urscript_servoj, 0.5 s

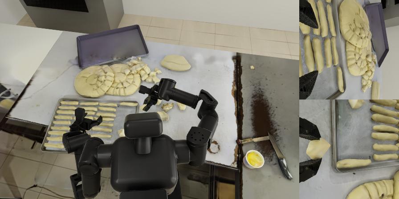R joints -66 -32 75 -98 -38 59 38, 451 4 78, 0 49 -87, 99 -14 -8, 39. L joints 22 13 30 -154 -6 73 -50, 374 337 169, 78 -21 -60, -27 -96 -1, 95. Camera -200 -35 1274, 51 -1 -86, -6 -100 -3
servoj([-1.1560, -0.5574, 1.3030, -1.7139, -0.6604, 1.0210, 0.6687]) # right
rq_move(149) # right
servoj([0.3848, 0.2241, 0.5297, -2.6840, -0.1056, 1.2657, -0.8649]) # left
rq_move(0) # left

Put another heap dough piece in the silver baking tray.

servoj([-1.3666, -0.1127, 1.5310, -1.5118, -0.9943, 1.1494, 0.3260]) # right
rq_move(154) # right
